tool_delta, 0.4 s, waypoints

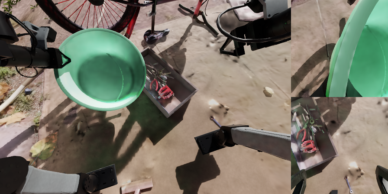R 273 266 278, -15 88 46, 95 0 30, 98. L -356 322 310, 8 79 61, 99 -2 -12, 14. Camera 687, -7 92 38, 100 7 0

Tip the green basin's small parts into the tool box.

R500500500 L449473511489492485486
